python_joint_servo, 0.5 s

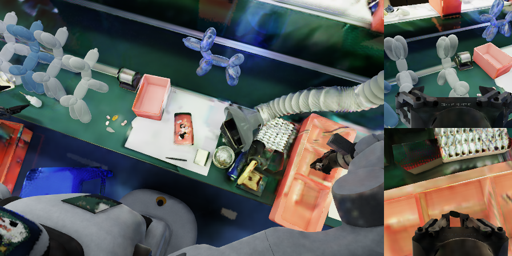R joints -130 -46 23 61 69 14 -49, 451 -593 68, 4 10 -99, 94 -35 0, 19. L joints 143 -54 -113 -122 -51 34 51, 296 463 275, 75 -29 -60, -37 -93 -2, 102. Camera 144 -198 966, 31 11 -94, 33 -95 0
right.servo_j([-2.268, -0.806, 0.409, 1.058, 1.198, 0.253, -0.862])
right.gripper.move(0.019)
left.servo_j([2.496, -0.937, -1.973, -2.135, -0.894, 0.592, 0.895])
left.gripper.move(0.102)

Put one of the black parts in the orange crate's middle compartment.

right.servo_j([-2.323, -0.803, 0.430, 1.033, 1.206, 0.261, -0.841])
right.gripper.move(0.014)
